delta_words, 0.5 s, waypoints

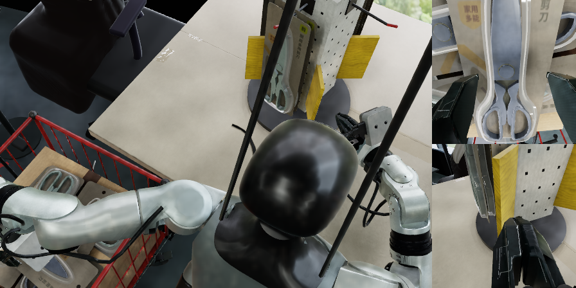R 239 700 481, -42 18 89, 90 1 43, 0. L -363 843 270, 0 100 -1, -58 -1 -82, 59. Camera 870, 0 86 52, 100 0 0

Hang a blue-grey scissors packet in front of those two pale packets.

R right 0 tipaway 0 L right 3 down 26 away 4 tipaway 1 open 1
